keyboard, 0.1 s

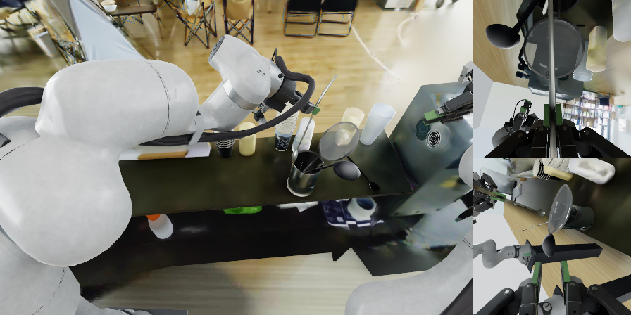R 552 507 530, -88 48 -1, 46 85 27, 28. L 217 491 560, 79 61 7, -24 20 95, 9. Camera 868, -2 79 61, 100 2 0

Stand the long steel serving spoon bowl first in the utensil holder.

L> d4 f1 x9
